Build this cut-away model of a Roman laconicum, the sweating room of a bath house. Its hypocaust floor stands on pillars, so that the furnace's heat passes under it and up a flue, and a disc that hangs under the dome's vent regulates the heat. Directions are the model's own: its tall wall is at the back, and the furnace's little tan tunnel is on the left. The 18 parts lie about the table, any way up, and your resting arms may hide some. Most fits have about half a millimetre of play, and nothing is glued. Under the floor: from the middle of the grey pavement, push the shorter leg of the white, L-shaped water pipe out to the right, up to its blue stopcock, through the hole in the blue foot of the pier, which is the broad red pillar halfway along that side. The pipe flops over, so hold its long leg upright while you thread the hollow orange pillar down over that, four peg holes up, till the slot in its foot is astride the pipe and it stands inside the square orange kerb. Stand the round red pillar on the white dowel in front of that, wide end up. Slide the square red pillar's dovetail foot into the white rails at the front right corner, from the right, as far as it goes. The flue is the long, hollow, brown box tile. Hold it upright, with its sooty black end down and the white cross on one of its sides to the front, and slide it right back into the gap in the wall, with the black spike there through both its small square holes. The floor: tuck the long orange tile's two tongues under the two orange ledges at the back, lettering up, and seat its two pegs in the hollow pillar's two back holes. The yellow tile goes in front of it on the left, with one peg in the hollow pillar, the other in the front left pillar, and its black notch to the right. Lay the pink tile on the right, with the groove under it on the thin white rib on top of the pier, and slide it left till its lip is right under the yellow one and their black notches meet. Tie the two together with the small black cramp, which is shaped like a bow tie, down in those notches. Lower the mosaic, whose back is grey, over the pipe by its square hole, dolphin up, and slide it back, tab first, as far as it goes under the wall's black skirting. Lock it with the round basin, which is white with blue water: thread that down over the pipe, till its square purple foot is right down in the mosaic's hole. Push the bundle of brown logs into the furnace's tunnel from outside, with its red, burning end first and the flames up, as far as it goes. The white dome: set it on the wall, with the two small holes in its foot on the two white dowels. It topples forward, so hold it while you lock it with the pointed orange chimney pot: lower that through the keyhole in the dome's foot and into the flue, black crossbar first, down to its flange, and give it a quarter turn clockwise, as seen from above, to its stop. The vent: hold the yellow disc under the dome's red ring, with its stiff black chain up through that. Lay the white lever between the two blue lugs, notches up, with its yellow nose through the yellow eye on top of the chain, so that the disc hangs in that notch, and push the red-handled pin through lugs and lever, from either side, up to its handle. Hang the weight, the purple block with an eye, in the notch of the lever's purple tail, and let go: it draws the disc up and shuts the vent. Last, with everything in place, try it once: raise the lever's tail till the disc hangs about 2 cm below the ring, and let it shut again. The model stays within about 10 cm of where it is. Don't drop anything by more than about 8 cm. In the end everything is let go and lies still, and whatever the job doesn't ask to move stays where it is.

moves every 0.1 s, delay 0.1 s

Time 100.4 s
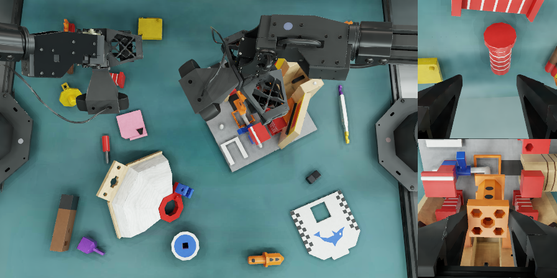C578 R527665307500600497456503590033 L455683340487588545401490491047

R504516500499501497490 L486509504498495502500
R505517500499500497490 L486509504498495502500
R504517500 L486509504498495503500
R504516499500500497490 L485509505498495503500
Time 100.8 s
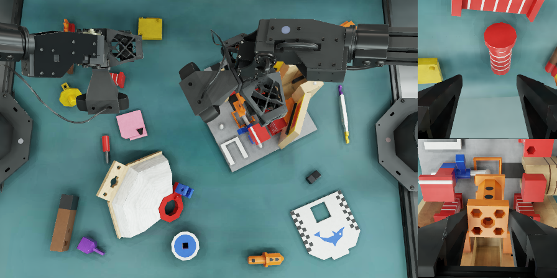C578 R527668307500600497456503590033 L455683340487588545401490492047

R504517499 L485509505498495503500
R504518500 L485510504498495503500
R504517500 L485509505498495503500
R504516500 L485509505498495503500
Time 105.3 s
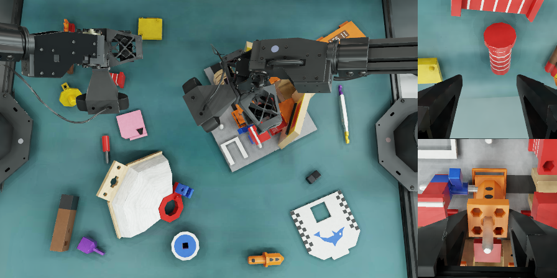C578 R529681306501600496455504589033 L455683340487588545401490491047

R504504500 L486509505498495502500
R503503500 L486509505498495503500
R503503500 L485509504498495503500
R504503500 L485510504498495503500
R504503500 L485509505498495503500
R503503500 L486509504498495503500
R503503500 L485509505498495503500
R503503500 L485510504498495503500
R503503499 L486510504498495503500
R503503500 L486509505498495502500
R503502501 L486509505498495502500
R503503500 L485509504498495503500
R502502500 L485509504498495503500
R502502500 L485510504498495503500
R503503500 L485509505498495503500
R503503500 L486509504498495502500
R503503500 L485509504498495503500
R503503500 L485509504498495503500
R503503500 L485509505498495503500
R503503500 L486509505498495502500
R503503500 L485509504498495503500
R502502500 L485509504498495503500
R502501500 L485510504498495503500
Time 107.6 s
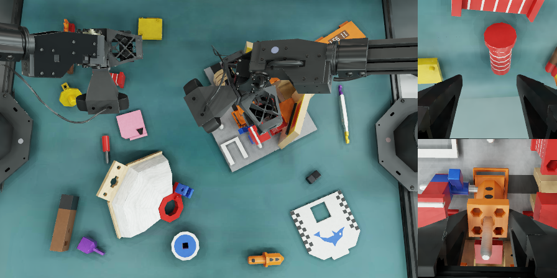C578 R529682306501600496455504589033 L455683340487588545401490492047

R502501500 L485509504498495503500
R501502500499499500490 L486509504498495502500
R501503501 L486509504498495502500
R501503500 L485509504498495503500
R501502500 L485509504498495503500
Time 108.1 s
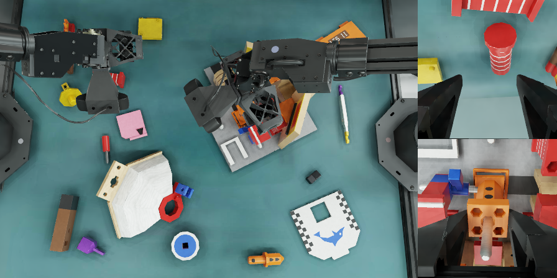C578 R529682306501600495454505589033 L455683340487588545401490492047

R502502500 L486509504498495503500
R501502500 L485509505498495503500
L485509505498495503500
L485509504498495503500
L485509504498495503500
L485509504498495503500
L485509505498495503500
L486509504498495503500
L486509504498495503500
L486509504498495502500
L486509505498495502500
L485509504498495503500
L485509504498495503500
L486509504498495502500
L485509504498495503500
L485509504498495503500
L485509505498495503500
L485510504498495503500
L485510504498495503500
L485509504498495503500
L485509504498495503500
L485509504498495503500
L486509504498495502500
R499501500501500502490 L486509504498495502500
R499503500 L485509505498495503500
R499504500 L485509504498495503500
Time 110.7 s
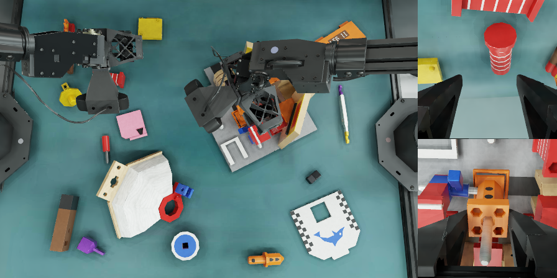C578 R529683306500600495454504589033 L455683340487588545401490492047

R500503499501501501490 L485509504498495503500
R500504499 L485509504498495503500
R500500500500500500490 L485509505498495503500
L485509505498495503500
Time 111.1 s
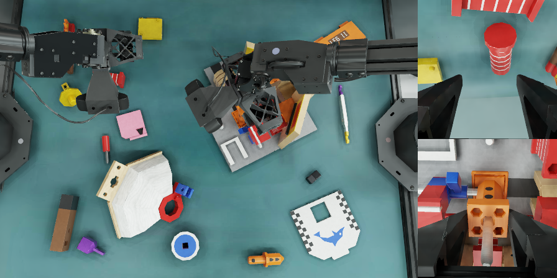C578 R529683307500600496455504589033 L455683340487588545401490492047

L485509504498495503500
L485509504498495503500
R499499500 L485509504498495503500
R498500500500500501490 L486509504498495503500
R498499500 L485509504498495503500
L485509504498495503500
R499501500 L486509504498495502500
R499503500500501501490 L486509504498495503500
R500504500 L485509504498495503500
R500505499500500502490 L486509505498495502500
R500504500 L486509504498495502500
R500500500 L485509505498495503500
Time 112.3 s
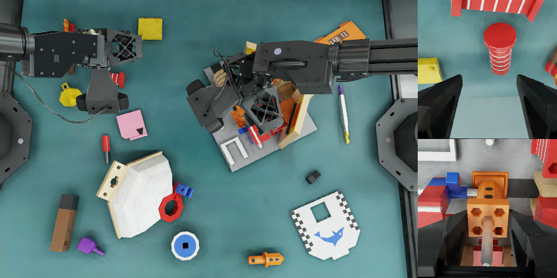C578 R529683306498600496455503589033 L455683340487588545401490492047

L485509504498495503500
L485509504498495503500
L485510504498495503500
R500501500500500500514 L485509504498495503500
R500501500500500500511 L486509504498495503500
R500501500500500500508 L485510504498495503500
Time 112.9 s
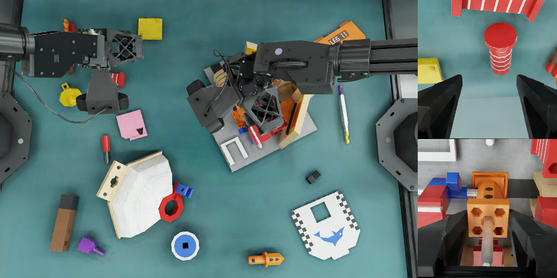C578 R529684306498600496454503589043 L455683340487588545401490492047

L486509504498495502500
L486509504498495502500
L485509504498495503500
R500492501 L484504503497493502500
R500483501 L483499501497492502500
R499475502 L487503504498493501500
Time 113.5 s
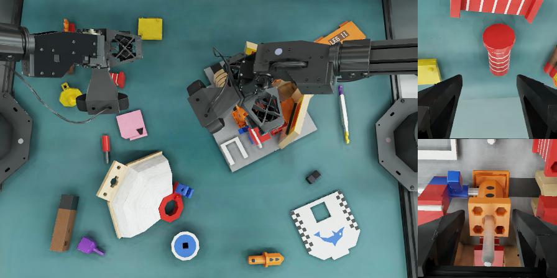C578 R530683306500600495454504589043 L454683339486589544401489490047

R497469502 L491508508499495500500
R495474502501500503500 L492509509499496500500
R495475503501500503500 L491509508498496500500
R495478502 L489509506498495501500
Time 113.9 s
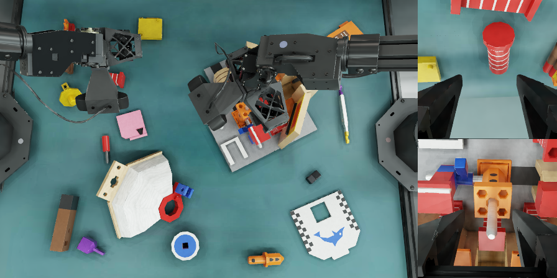C578 R531677306501600495454505589043 L455683340487589544401491490047

R495476502501500503500 L487509505498495502500
R495478503500500503500 L487509505498495502500
R495483502501500503500 L488508505498495502500
R495484502501501504500 L487508505498495502500
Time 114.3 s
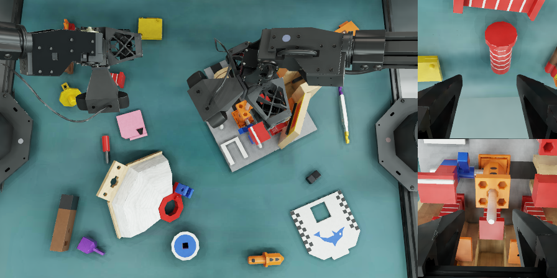C578 R531673307501600495454505589043 L455683340488589544401491490047

R495483502501501504500 L487508505498495502500
R495481501500500503500 L487509505498495502500
R495481501500501503500 L487508505498495502500
R495484502501501503500 L487508505498495502500
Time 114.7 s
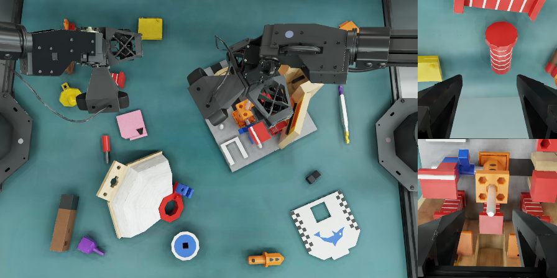C578 R531671307501600495454505589043 L456683340488589544401492490047

R495487501501501503500 L487508505498495502500
R495489501501500503500 L487508505498495502500
R496491501500500503500 L487508505498495503500
R495490502501501504500 L486509505498495503500
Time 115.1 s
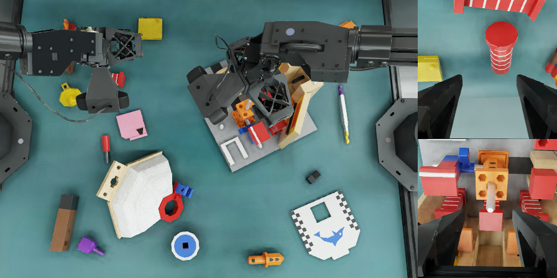C578 R531670307501600495454505589043 L456683340488589544401491490047

R495490501500501503500 L486509505498495502500
R495490501501501503500 L488508505498495502500
R496491501 L487508505498495502500
R496491501501501503500 L486509505498495503500
R495491501500501503500 L487509505498495502500
R495491501500501503500 L487509505498495503500
R495491501500501503500 L487508505498495502500
R495491501501500503500 L487508506498495502500
R496491502501501503500 L487509505498495503500
R495491501501501503500 L486509505498495503500
R495491500500500503500 L487508505498495502500
R495491501500500503500 L487508505498495502500
R495491500500501503500 L487508505498495502500
R495491501501501503500 L487508505498495502500
R495491501501500503500 L487508505498495502500
R495491501501501503500 L487508505498495502500
R495491501500501503500 L487508505498495502500
R495491501501501503500 L487508505498495502500
R496491501501501503500 L487508505498495502500
R495491501501500503500 L487508505498495502500
R495491501500500503500 L487507505498495502500
R494491500500500503500 L483517510498493503500
R495491501501501503500 L480524514498492504500
R496491501501501503500 L479523513498492505500
R496491501501501503500 L479523511498493504500
R495491500500501503500 L480523510498494504500
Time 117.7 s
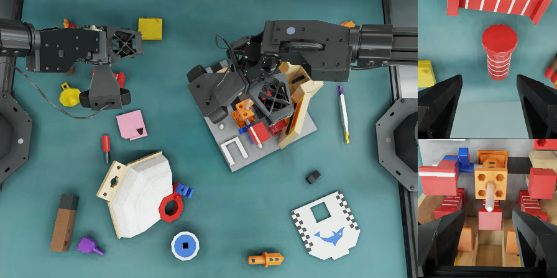C578 R531669307501600495454505589043 L454687343485589544401490488047

R495491501500501503500 L480523510498494504500
R495491501501501503500 L479521508498493504500
R496491501501501503500 L481518507498494503500
R495491501501501503500 L482517507498495503500
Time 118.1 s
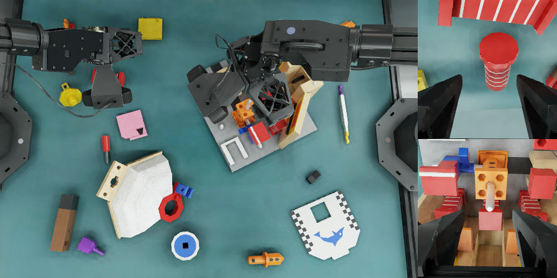C578 R531669307501600495454505589043 L453691345484588544402489486047

R495492500 L482517507498495503500
R495491500500501503500 L482517507498495503500
R495491500500500503500 L482516507498495503500
R495491501500500503500 L483516505498495502500
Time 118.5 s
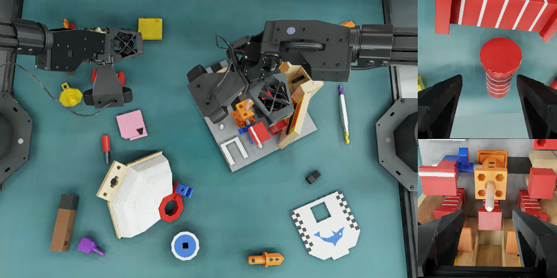C578 R531669307501600495454505589043 L453694346484588544401489487047

R495491501501501503500 L483513505498494502500
R496491501501501503500 L482511504498495503500
R495492501 L482510503498495503500
R495491501501501503500 L482509503497495503500
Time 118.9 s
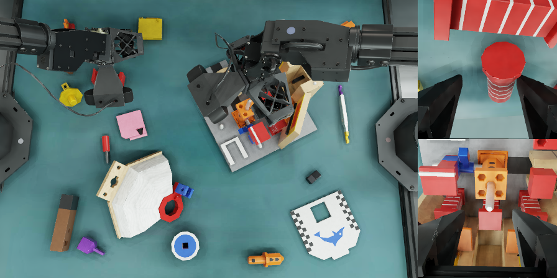C578 R531669307501600495454505589043 L453695347485588545401489487047

R495492500 L482509503497494503500
R495492500 L482509503498494503500
R495491501500501503500 L483509502498495503500
R495492500 L484509503498495503500
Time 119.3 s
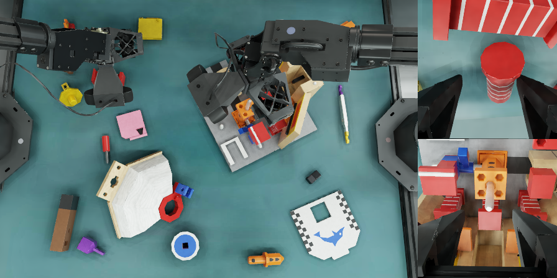C578 R530669307501600495454505589043 L453695347484588545401489487047

R496492501 L483509503498495503500
R495492501 L483509503498495502500
R495491500501500503500 L483509502498495502500
R496492501 L482509502497495503500
R496492502 L483508503497494503500
R495492501 L483508503498495503500
R496491501 L483508503498495502500
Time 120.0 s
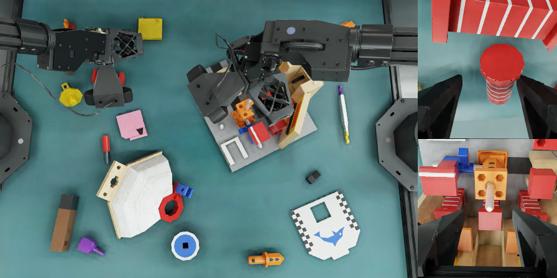C578 R530669307501600495454505589043 L453695347484588544402489487047

R495491501501501503500 L484508503498495502500
R496491501 L484508503498495502500
R495491500500500503500 L483508503498495503500
R495491500500500503500 L483508503498495503500
R495492500 L483508503498495503500
R496491501501501503500 L483508503498495503500
R496492500 L483508503498495502500
R496493501 L484508503498495502500
R496493501 L483508503498495503500
R496493501 L483508503498495503500
R496493501 L486507502498495502500
R497493501 L487506501498496501500
R496494501 L489505501498496501500
R497494501 L491504500498496501500
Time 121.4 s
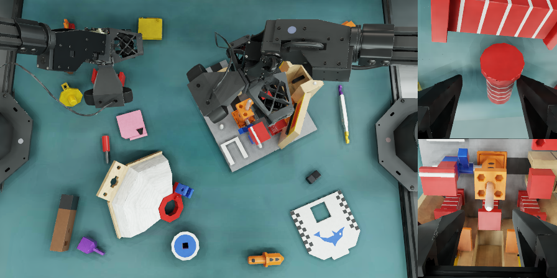C578 R530669307500600495454504589043 L453695347484588544401489487047

R497494500 L490504501498496501500
R498496500 L490504501498496501500
R497496500 L489504502499496501500
R498496500 L490504502499496501500
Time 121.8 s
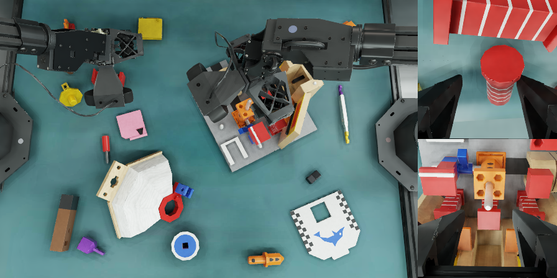C578 R530668307499600495454504589043 L453695346485588544401489487047

R497496500 L489504502499497501500
R497496500 L489504502498496501500
R497496500 L490504502498496501500
R498496500 L489504502498496501500
R498496500 L489504503499496501500
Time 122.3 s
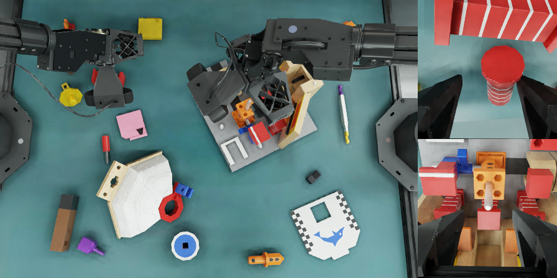C578 R530668307499600495454504589043 L453695346484589544401489487047

R498496500 L489504503499496501500
R498496500 L489504503499496501500
R497496500 L489504502499496501500
R498497500 L489504502498496501500
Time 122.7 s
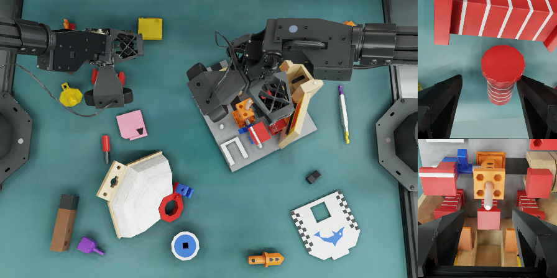C578 R530668307499600496455503589043 L453695346485588544401489487047

R499498500 L489504502498496501500
R499498500 L489504503499496501500
L489504503499496501500
L489504503498496501500
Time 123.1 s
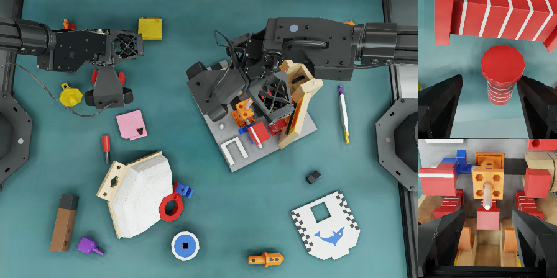C578 R530668307499600496455503589043 L453695346485588544401489487047

L489504503498496501500
L489504502498496501500
L489504503499496501500
L489504503499496501500
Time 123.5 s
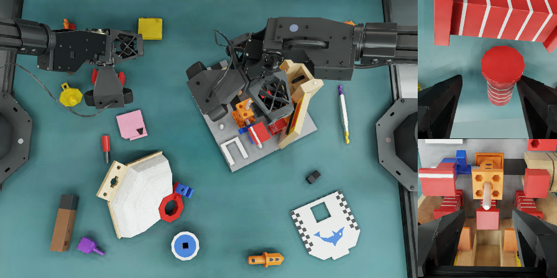C578 R529667307498600496455503589043 L453695346485589544401489487048

L489504503499496501500
L489504503499496501500
L490504503499496501500
L489504502498496501500
L486505503498495501500
L483506503498495502500
L480507504498494502500
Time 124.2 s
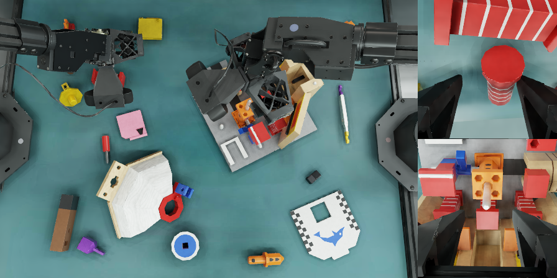C578 R529667307498600496455503589043 L453695346484588544401489487048

L479506504498494502500
L479506504498494502500
L481506504498494502500
L483505503498495502500
L484505504498495502500
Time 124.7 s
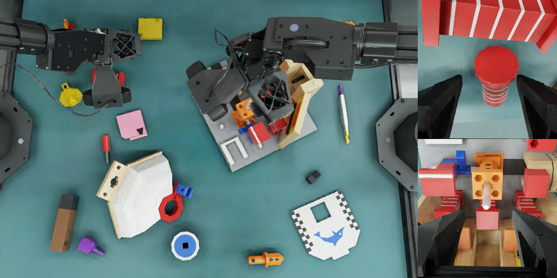C578 R529667307498600496455503589043 L452696346484589544402489486048

L484506503498495501500
L484505503498495501500
L484505503498495502500
L484505503498495502500
L484505503498495502500
L484505504499495501500
L484505503499495502500
L484505503498495502500
L484506503498495502500
L485505503498495501500
L484505503498495502500
L484505503498495502500
L484505503498495502500
L484505503498495501500
L485505503498495501500
L485505503498495502500
L484505504498495502500
L485505504499495501500
L484505504499495501500
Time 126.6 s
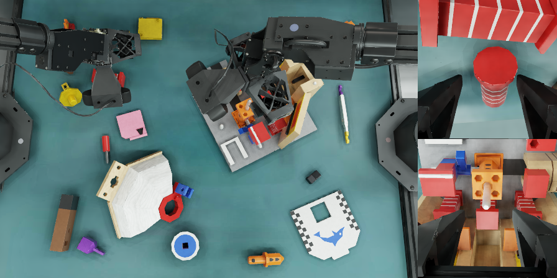C578 R529667307498600496455503589043 L452696346484588544402488486048

L484505503498495502500
L484505503498495502500
L485505503498495501500
L484505503498495502460
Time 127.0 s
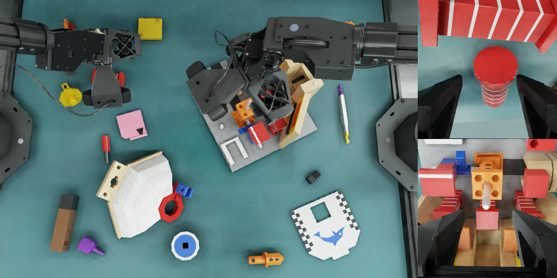C578 R529667307498600496455503589043 L452696346484588544402489486048

L485505504498495502460
L485505503498495501467
L485505503498495501478
L484505503498495502478
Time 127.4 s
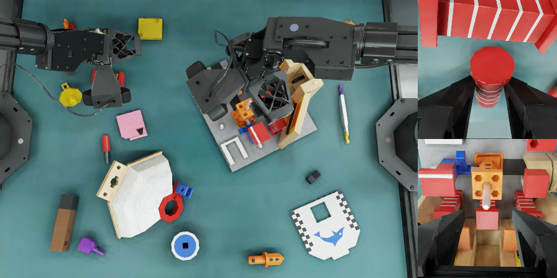C578 R529667307498600496455503589043 L452696346484589544402488486024

L484505503498495502478
R503492498500499501500 L486494503499495501490
R506483496500499502500 L488483503499496501490
R511474492500498504500 L494475504500501501490
R515470489501497506500 L501471505500506501490
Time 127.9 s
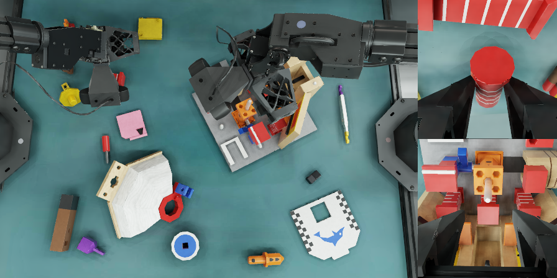C578 R530662307495600496455501589043 L451690347484588544401488488024

R524469484501496509500 L514472506503517503490
R531471480502495511500 L523474506505527505490
R534478480502495512500 L528476506508533506490
R535487480502495511500 L529476506509534507490
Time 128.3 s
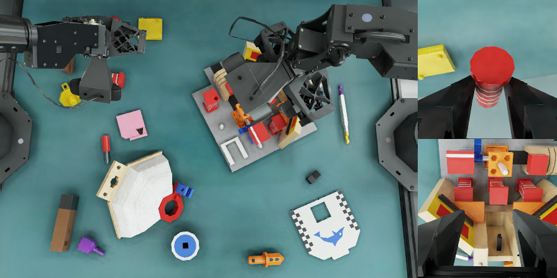C578 R539649302479598498452491587043 L461680347496585553404482520024

R529494485501496509500 L528477505510534509490
R522498488501496506500 L527477505511533509490
R512503494500498502500 L525477503512532510490
R506508496 L525477502513531511490
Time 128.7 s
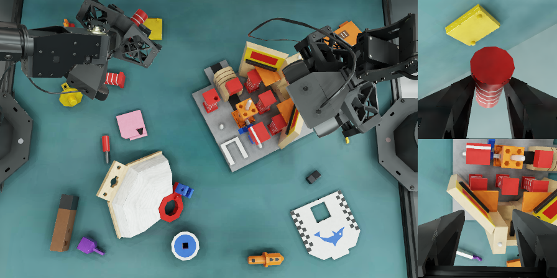C578 R547643298467595498450484585043 L473671347513577562425467558024

R502510498 L524476499515531512490
R501511498500499497500 L525476497515531512490
R500511498500499497500 L524477496516530512490
R501511498500499497500 L523476496518529512490
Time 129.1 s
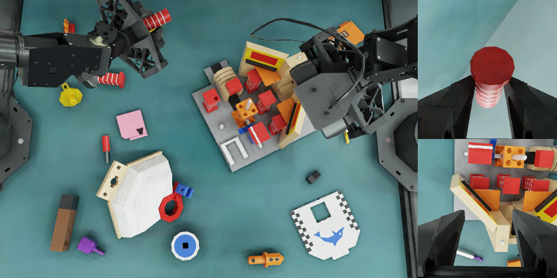C578 R547643298467594498450484585043 L485662343530568566461445574024

R501511499500499497500 L522477494519529513490
R501510499500499497500 L522477492520529513490
R501510499500499497500 L521478491521528514490
R501510499500499497500 L521478490522527514490
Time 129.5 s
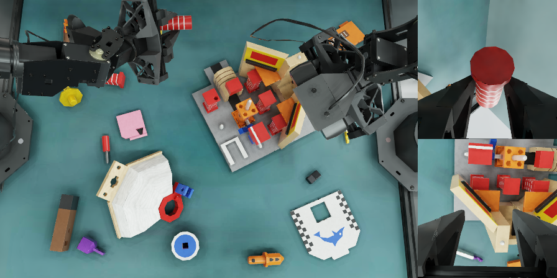C578 R547643297467594498450484585043 L495654338547558566501424565024

R501510499500499497500 L520480488523526514490
R501510499500499497500 L519481488524525514490
R501510499500499497500 L518482486525525514490
R501511499500499497500 L517483485525524514490
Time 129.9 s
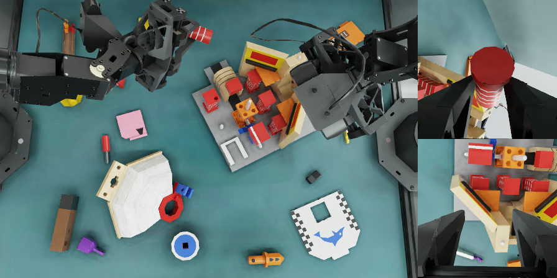C578 R547643297467594498450484585043 L503647329561549562534413534024

R501510499500499497500 L516485484526523514490
R501511499500499497500 L516487484527523514490
R501511499500499496500 L516490483528522514490
R501511499500499496500 L515494484529522514490
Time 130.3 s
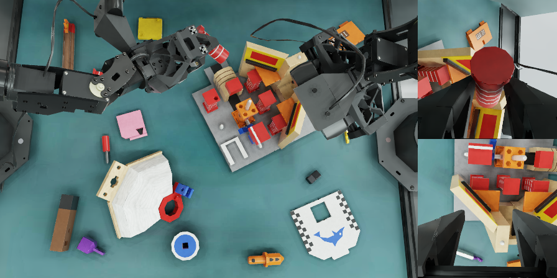C578 R547643297467594498450484585043 L510641320573540555553416491024

R501511499500499496500 L514500482529521515490
R501511499500499497500 L514506482529520516490
R501511499500499497500 L514514481530519517490
R501510499500499497500 L513518482530519517490
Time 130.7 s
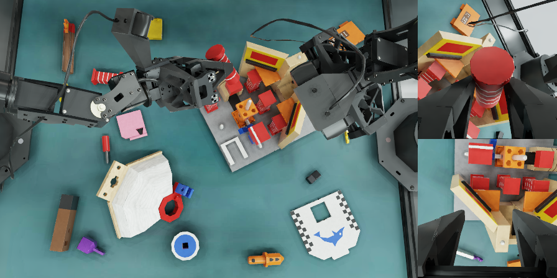C578 R547643297467594498450484585043 L516640309582535546557437447024

R501510499500499497500 L511528484529518518490
R500510499500499497500 L509537486529517519490
R501511499500499496500 L505549491525514519490
R501511499500499496500 L500560496522511520490
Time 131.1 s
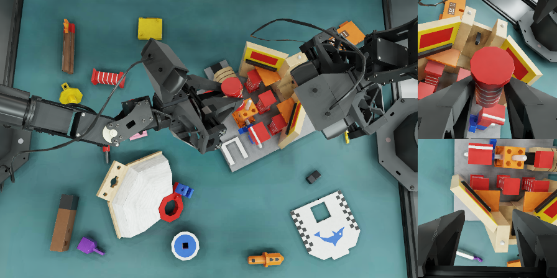C578 R547643297467594498450484585043 L521649299585537538549472417024

R501510499500499497500 L494563505516505519490
R501511498500499496500 L490561511511501517490
R501510499500499497500 L489551515507498513490
R501511499500499496500 L489544516505498510490
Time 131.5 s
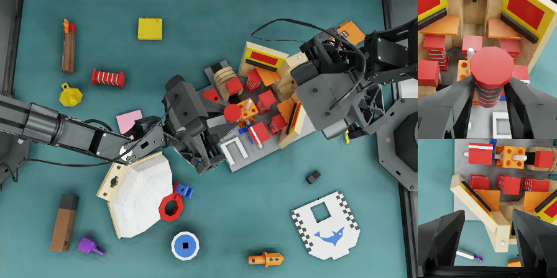C578 R547643297467594498450484585043 L520667297581546538545494411024

R500510499500499497500 L491537515503498507490
R501510499500499497500 L491533515502497505490
R500510499500499497500 L492523516501496504490
R501511499500499496500 L492517516501496504490
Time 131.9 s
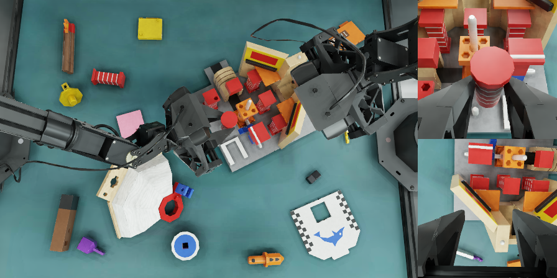C578 R547643297467594498450484585043 L519675297579548538544498410024

R501510499500499497500 L493512515501496503490
R501511499500499496500 L493510515501496502490
R501510499500499497500 L493510515500496502490
R500509499500499497500 L493511514500497503490
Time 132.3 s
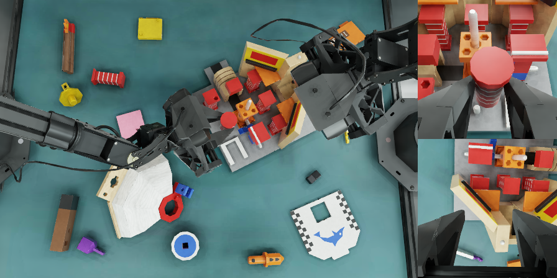C578 R547643297467594498450484585043 L519675297579548538544499410024

R500510499500499497500 L493510514500497503490
R500510499500499497500 L492510515500497503490
R501510499500499497500 L493509514500496502490
R500510499500499497500 L493509516501496502490
